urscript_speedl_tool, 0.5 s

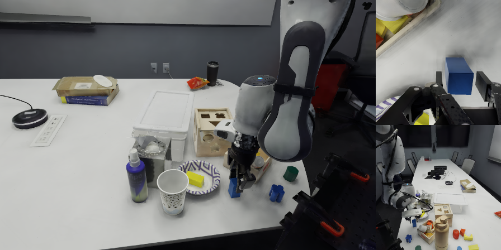R 169 540 478, 0 100 -1, 23 -1 -97, 49. Camera 592, 2 56 83, 100 -3 0

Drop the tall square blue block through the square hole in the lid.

speedl(in_tool([0.000, 0.000, 0.000, 0.00, 0.00, 0.00]), a=5)
rq_move(116)
